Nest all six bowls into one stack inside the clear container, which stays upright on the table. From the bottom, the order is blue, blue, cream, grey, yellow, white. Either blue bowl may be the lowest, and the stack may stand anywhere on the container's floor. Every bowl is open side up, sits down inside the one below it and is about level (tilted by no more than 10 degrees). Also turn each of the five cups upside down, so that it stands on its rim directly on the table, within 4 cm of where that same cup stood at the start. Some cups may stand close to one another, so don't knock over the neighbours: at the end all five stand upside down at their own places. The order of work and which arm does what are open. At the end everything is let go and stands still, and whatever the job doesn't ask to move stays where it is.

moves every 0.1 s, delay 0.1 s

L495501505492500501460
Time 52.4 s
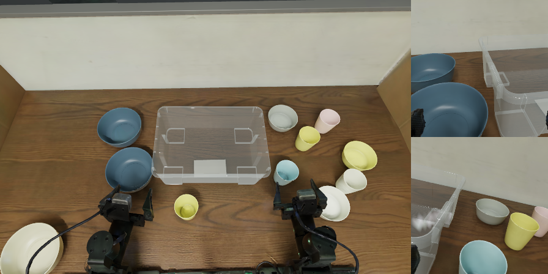C561 R564679310498508600597478503093 L446681307513512598599498487094

L490502510484500502460
L484497517480499502466
L484485521482501502483
L481484524483501501492
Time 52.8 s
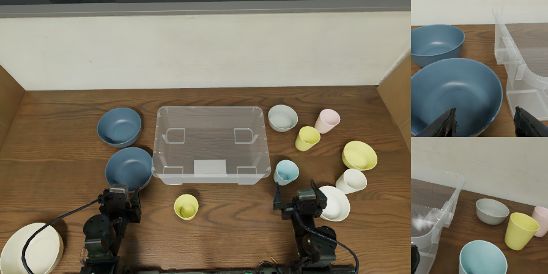C561 R564679310498508600597478503093 L440687310508536593600496493042

L478484526483500501500
L475484526484500500500
L472484526484499500500
L470486525484499499500
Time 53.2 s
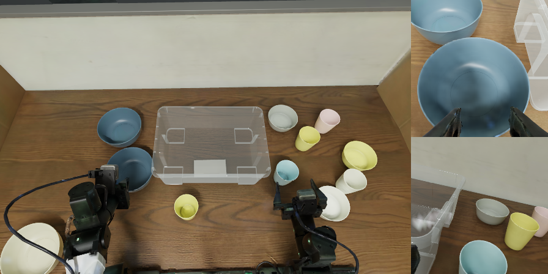C561 R564679310498508600597478503093 L431689316505562578600493500038

L470485525485500499500
L470487523485501498500
L471490521484501498500
L472492519485502497500
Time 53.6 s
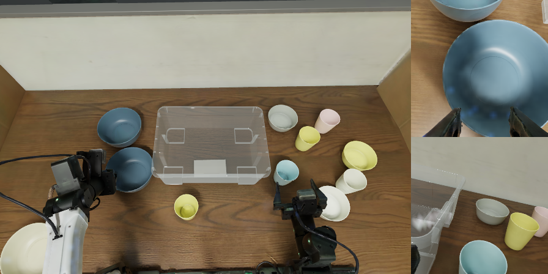C561 R564679310498508600597478503093 L421691320506581558599488506038

L474493518487502497500
L479493516492502498500
L486496515497502499500
L491498513500502500500
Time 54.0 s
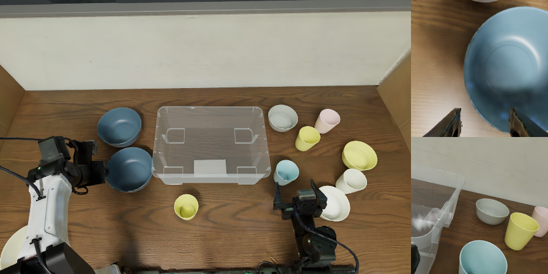C561 R564679310498508600597478503093 L414693323511590541598484509038

L493499511500501499500
L493499511
L492498511501500500500
L493498511501500500500
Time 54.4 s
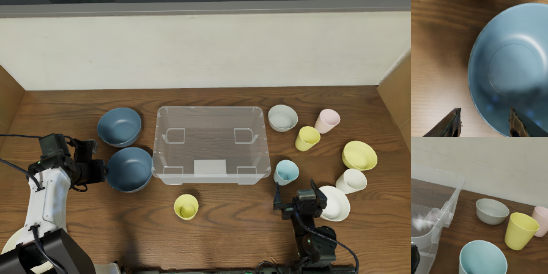C561 R564679310498508600597478503093 L413696324512592537598483508038

L492497512501500500500
L492497511
L493494510
L493492509
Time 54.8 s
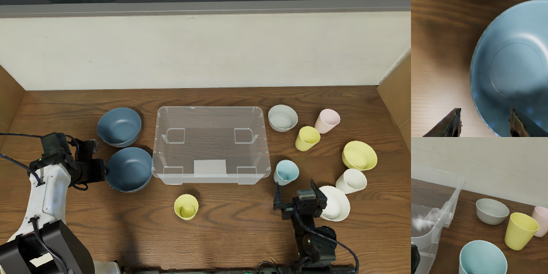C561 R564679310498508600597478503093 L413698324514593535598482509038

L493491509
L494491509
L494491509
L494491509
L495493507
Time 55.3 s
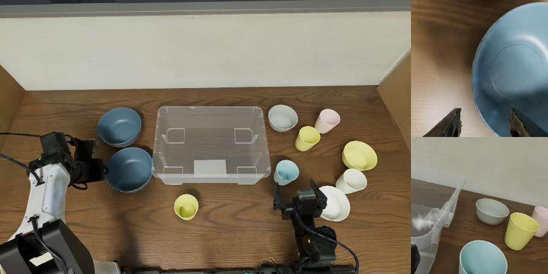C561 R564679310498508600597478503093 L412697325513592536598483509038

L498496504
L499498502
L500499502
hold
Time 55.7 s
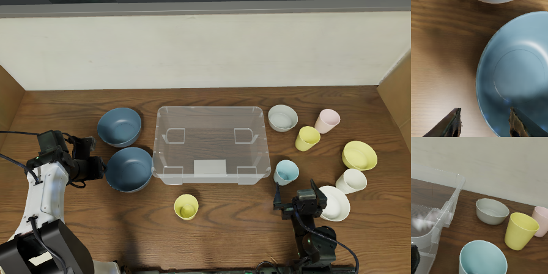C561 R564679310498508600597478503093 L411696326512592537598484509038

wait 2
L501509503
L502518505
L504528504498501499500
L508536498496501497500
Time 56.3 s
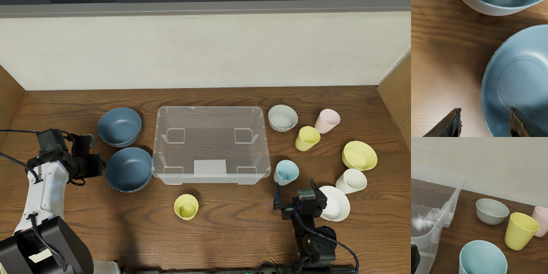C561 R564679310498508600597478503093 L409697330511591541599485508038

L510536495495500497500
L512532495495500497500
L512525495496500498500
L511522494495500498500
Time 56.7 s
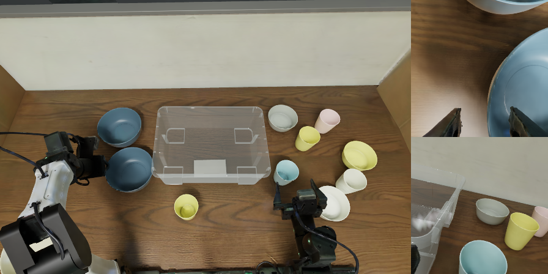C561 R564679310498508600597478503093 L409704332511591541599485507038

L510517491495499497500
L508514491496499498500
L508512491496499498500
L508512490496499498500
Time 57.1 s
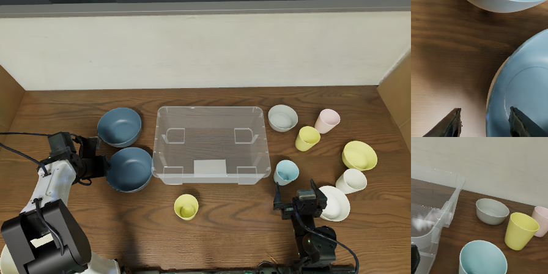C561 R564679310498508600597478503093 L409706333512591540599484507038

L508512490496499498495
L508512490496499498495
L507508493497499499491
L503504496498499499491
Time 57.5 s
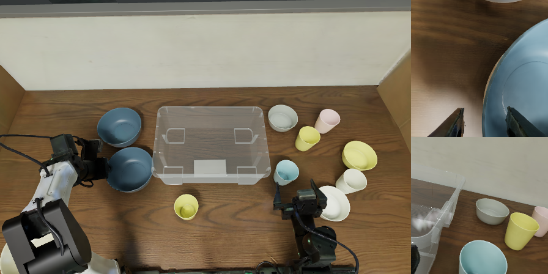C561 R564679310498508600597478503093 L411708331513591538598483507032

L501502498499499500491
L499501499499500500491
L499501499500500501491
L499500499500500501491
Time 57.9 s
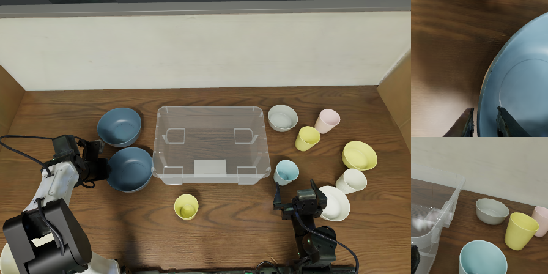C561 R564679310498508600597478503093 L412709330514592538598482508018

L499500499500500501492
L499499500500500501494
L499499500500500500495
L499499500500500500495
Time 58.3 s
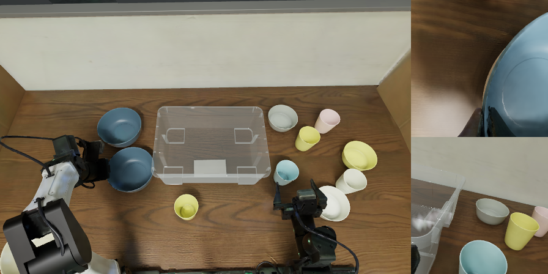C561 R564679310498508600597478503093 L412709330513592537598482508005

L500499501500500500495
hold
hold
L493482506503500502506
L486465512506499503500
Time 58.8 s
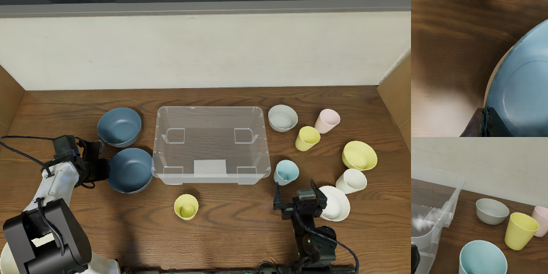C561 R564679310498508600597478503093 L412709330513592537598482508004

L487464511506500503500
L488467510506500502500
L492475502503500501500
L494476500502500501500
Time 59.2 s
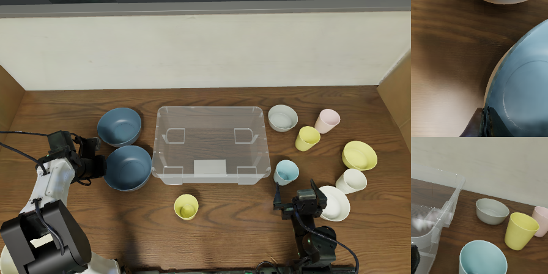C561 R564679310498508600597478503093 L410705330513593535598482509005

L494476503504501501500
L493477506506501502500
L493479507506501502500
L494479508506501502500
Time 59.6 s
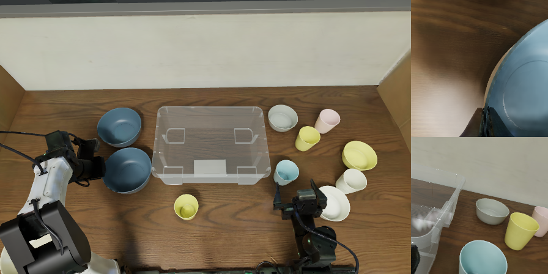C561 R564679310498508600597478503093 L410705328515594532598481510005

L494479508506500502500
L494480508507500502500
L496483506506500501500
L498489504504501501500
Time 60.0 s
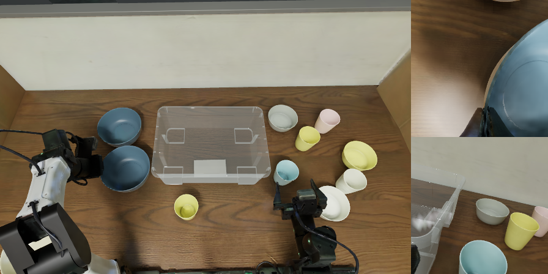C561 R564679310498508600597478503093 L409701329513593535598483510005

L501495503
L502499501
L502500501
hold
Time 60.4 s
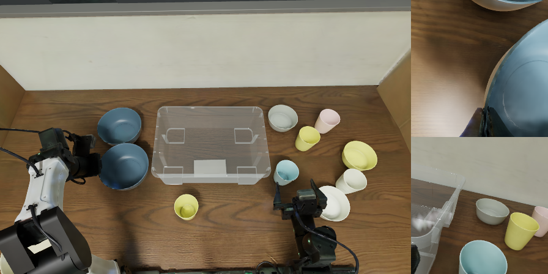C561 R564679310498508600597478503093 L408699330512592537598483509005

hold
hold
hold
L498485500500499500500
L496470501
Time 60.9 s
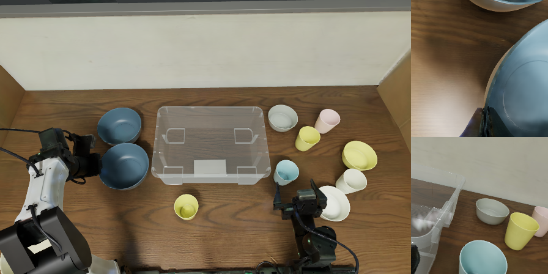C561 R564679310498508600597478503093 L409699330513592537598483508005

L493453503501498500500
L489443504502497501500
L493437507502498501500
L499434511502499501500
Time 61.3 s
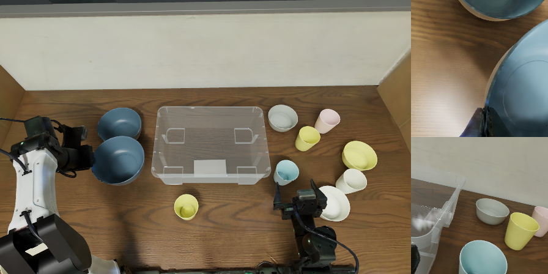C561 R564679310498508600597478503093 L408684330513592536598482510005

L516446522
L531464531500501500500
L541493530496502498500
L538510525493500498500
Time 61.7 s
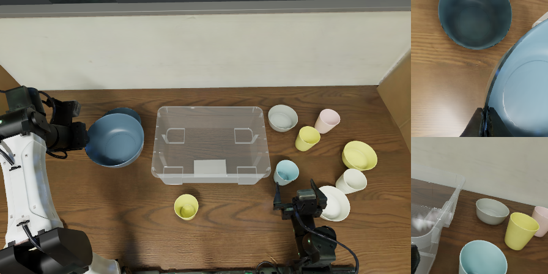C561 R564679310498508600597478503093 L414660337513590542599483505005

L533515520493498499500
L522515514493497500500
L523514513494497501500
L527513514495498501500
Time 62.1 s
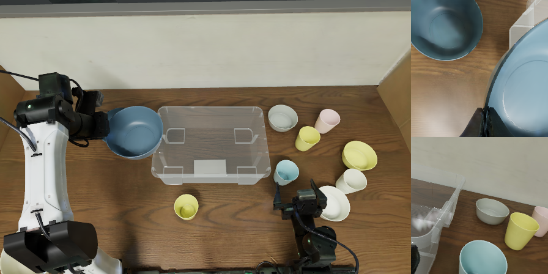C561 R564679310498508600597478503093 L427660343517590540598482501005

L535514516495499501500
L526514514495498501500
L525516514495498501500
L528517514496498502500
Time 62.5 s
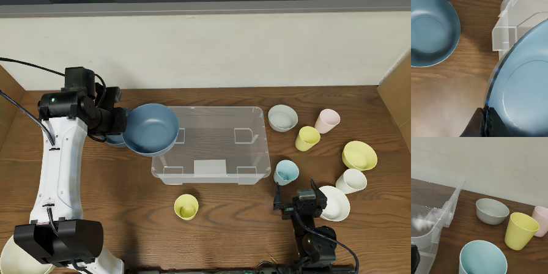C561 R564679310498508600597478503093 L438660346519590539598481497005

L535518514496498502500
L527516512496498502500
L525520512496497502500
L527525512497496502500
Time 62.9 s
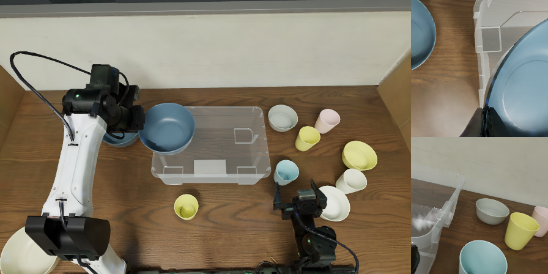C561 R564679310498508600597478503093 L450661348520591537598481494005

L533530512497497503500
L525532506494497503500
L522542502492496503500
L522549503492495503500
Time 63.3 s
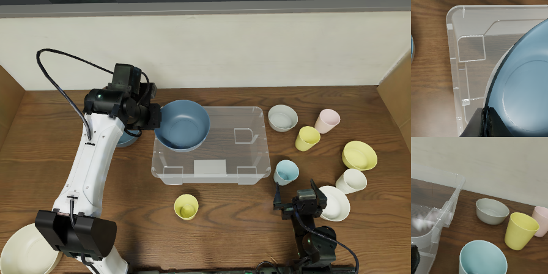C561 R564679310498508600597478503093 L461662351522589541598480491005

L526554502492495504500
L520547500492495504500
L518549499492494504500
L518552499493494504500
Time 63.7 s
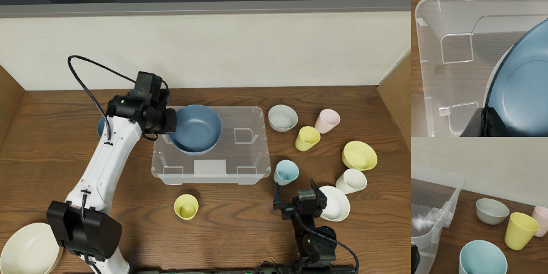C561 R564679310498508600597478503093 L470670352522589540597479492005

L521558498493494504500
L515551496492495504500
L511553496492495505500
L510556498494495505500
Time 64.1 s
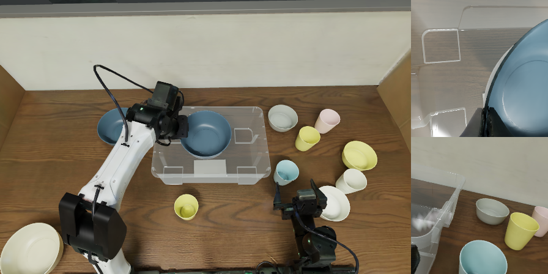C561 R564679310498508600597478503093 L478678352523589539597478493005

L509556497494495505500
L506558493492495506500
L501554494493495506500
L499550495494496505500
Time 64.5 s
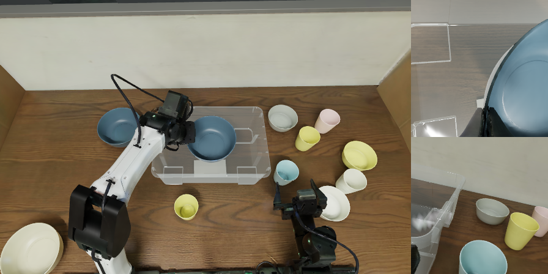C561 R564679310498508600597478503093 L483688353522589539597478494005

L497544495494496505500
L495542494494496505500
L496540494494497505500
L495539494494497506500
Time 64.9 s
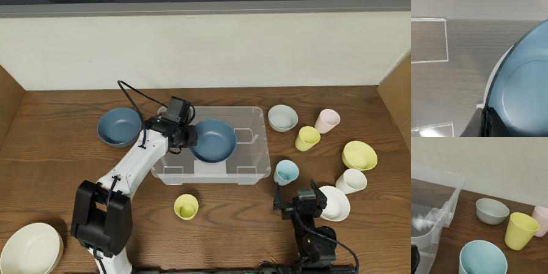C561 R564679310498508600597478503093 L483693353522589539597478495005

L495539494494497506500
L495537494495497506500
L495537493495497505500
L494537493494497505500
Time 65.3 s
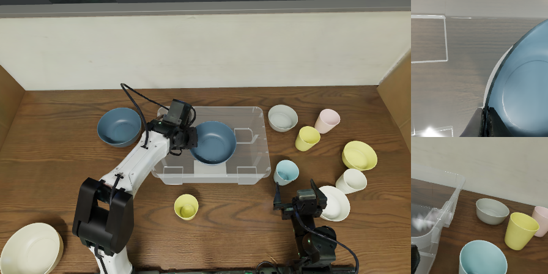C561 R564679310498508600597478503093 L483697353522589539597478495005

L494536492494497505500
L494533493494497505500
L494530493494497505500
L495529493495497505500
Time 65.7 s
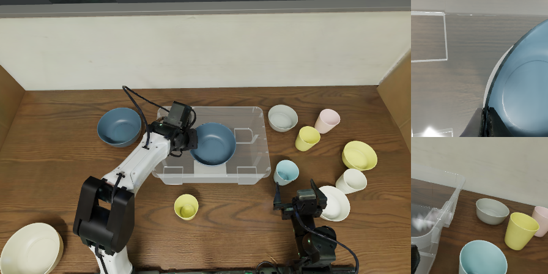C561 R564679310498508600597478503093 L483699353522589539597478495005

L495528493495497505500
L494528493495498505500
L495524494495498505500
L496514497497498503500
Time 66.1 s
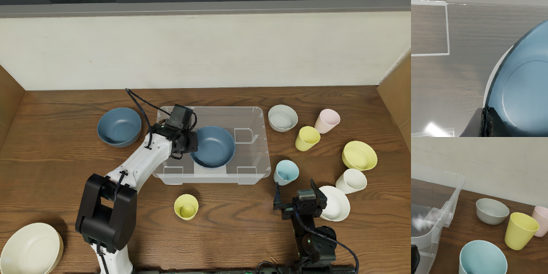C561 R564679310498508600597478503093 L483704352519591536598480497005

L498504499
L499500500
hold
hold
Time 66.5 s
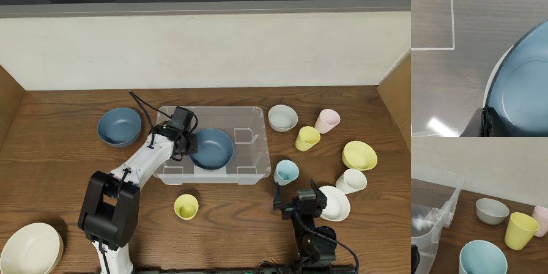C561 R564679310498508600597478503093 L482706352517592535598482499005

hold
L501499500500501500514
L501499500500501500514
L501499500500501500508
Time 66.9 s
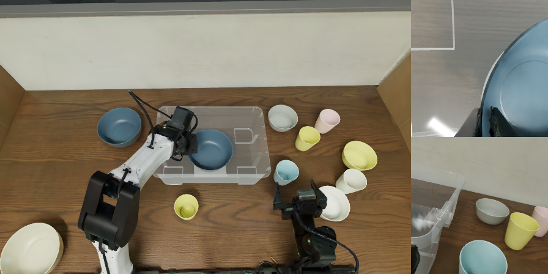C561 R564679310498508600597478503093 L482706352517592535598482499014

hold
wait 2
L503477506504500498500
L505454511508500497500
L502443510506500498500
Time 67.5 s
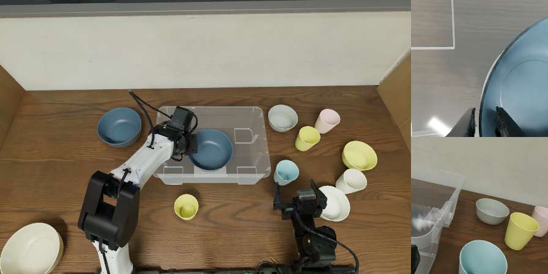C561 R564679310498508600597478503093 L482706351517592534598483499018

L499438510505499498500
L483437512505493498520
L468438516505488498520
L457446518505483498510
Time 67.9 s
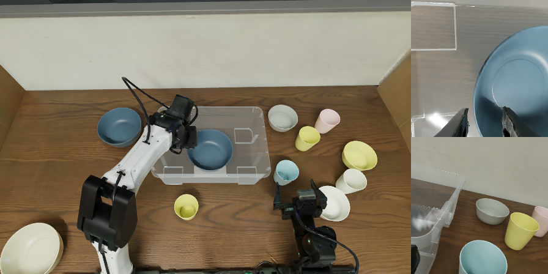C561 R564679310498508600597478503093 L481694352515594532599484501032

L453453519506481499500
L455462516505481500500
L454469514505481500500
L452475515506480500500
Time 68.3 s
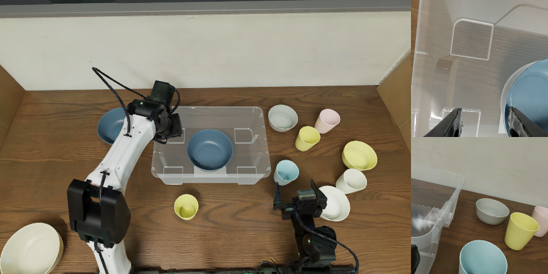C561 R564679310498508600597478503093 L467685356509594534597484518037

L450480513505480500500
L450484510504480500500
L450487509504481500500
L450490508504481501500
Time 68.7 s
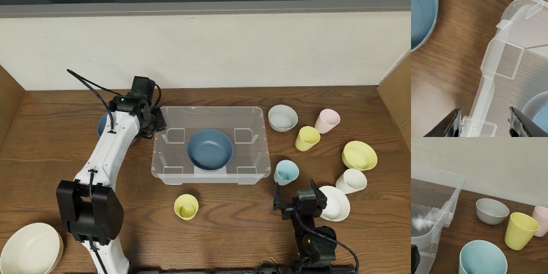C561 R564679310498508600597478503093 L453684359503593536592484536037

L463490506504485501500
L464494504504485501500
L460498503504484501500
L451502500502482501500
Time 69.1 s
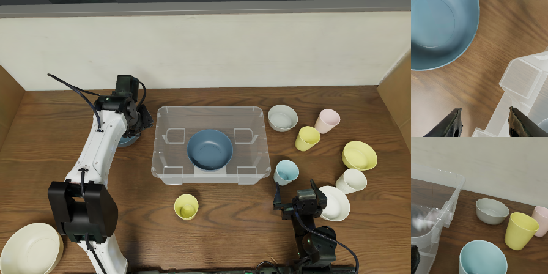C561 R564679310498508600597478503093 L442684361497593537586483549037

L460500497501485501500
L461500497502485501500
L460503496502485501500
L452505494501482502500
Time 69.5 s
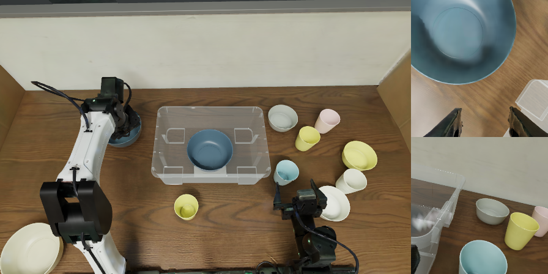C561 R564679310498508600597478503093 L430686361492593537578483560037

L460502494501485502500
L462503494502486502500
L465505493501487501500
L463505492501486501500
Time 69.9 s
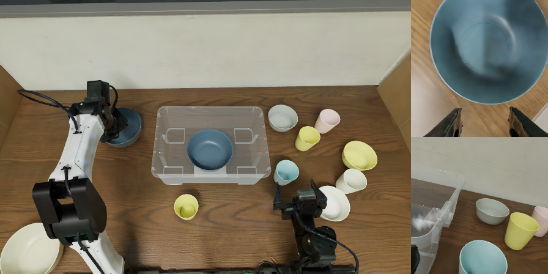C561 R564679310498508600597478503093 L419689359487592536569483570037

L466504493501487502500
L477503494500491502500
L483505495500493501500
L484508497500494501500
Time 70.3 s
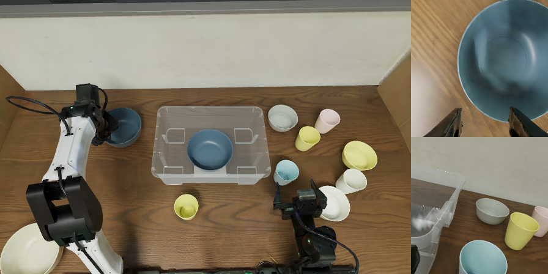C561 R564679310498508600597478503093 L411690358483592535562483576037

L484510497500494501500
L484511496499494501500
L485512496499495501500
L486513496499495501500
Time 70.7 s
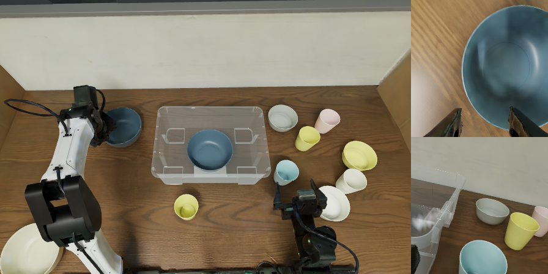C561 R564679310498508600597478503093 L409692358482592536560482578037

L486514496498495501500
L486514496498495501500
L487512496498495501500
L489510496498496501500
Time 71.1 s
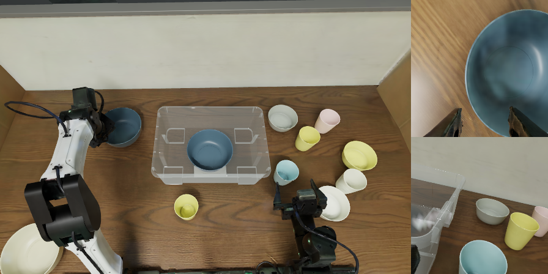C561 R564679310498508600597478503093 L407693358481591536559481579037

L491508496498496501500
L491508496498496501500
L491507496498497501500
L491508496498497501500
L493507497498497501500
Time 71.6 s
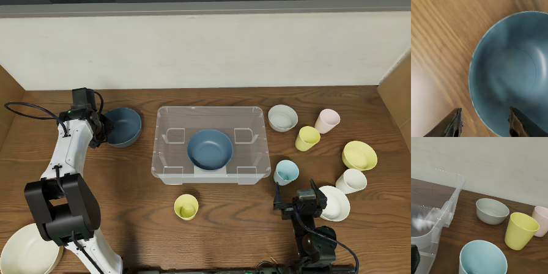C561 R564679310498508600597478503093 L406694358480592535557482580037

L495504498
L498501499
hold
hold
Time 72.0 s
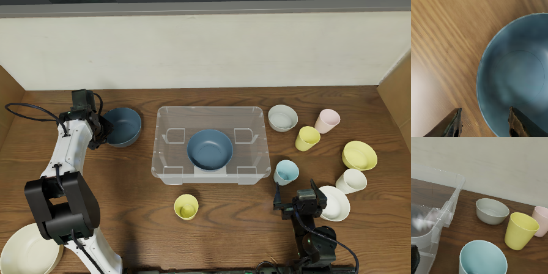C561 R564679310498508600597478503093 L405696357479592533556484581037

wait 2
L499509501
L498518502
L497526503
L497529503
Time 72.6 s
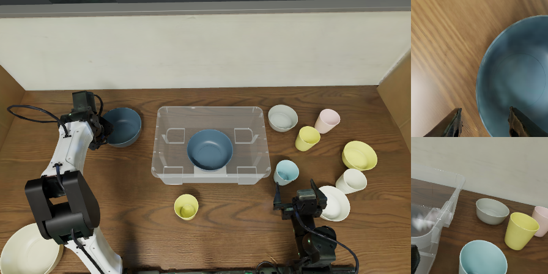C561 R564679310498508600597478503093 L404699358478591534555483581037

L497526503
L497521504
L498515504
L499511504
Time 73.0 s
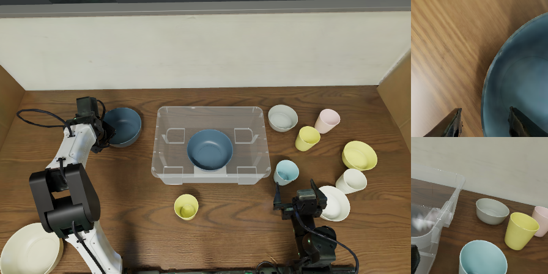C561 R564679310498508600597478503093 L403707359478592533555483582037

L500507502
L501504501
L501502501
L501502501
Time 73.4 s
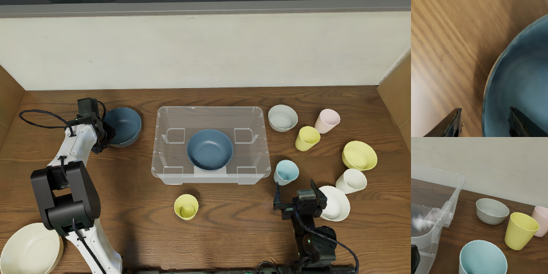C561 R564679310498508600597478503093 L403709360478592533555484582037

L501502501500502500495
L501502501500502500495
L501502500500501500491
L501501500500501500491
L501501500500501500491
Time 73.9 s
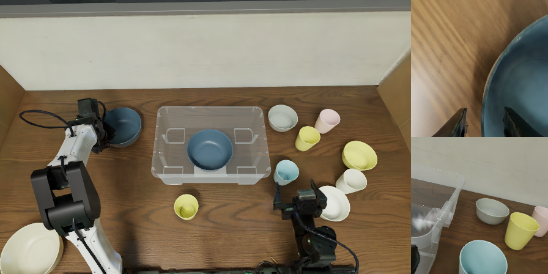C561 R564679310498508600597478503093 L402709360478592533555483582028

L501500501500501500491
L501500501500501500491
L501500501500501499491
L501500501500500499493
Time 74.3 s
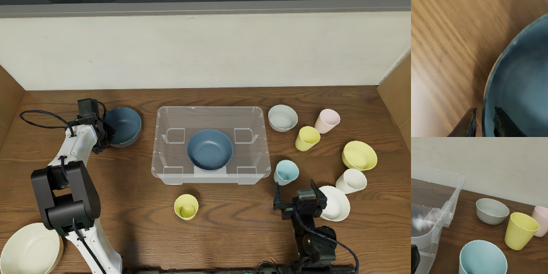C561 R564679310498508600597478503093 L403709360478592533556484582014

L501499501501500499494
L501499501501500499495
L500499501501500499495
L500499500
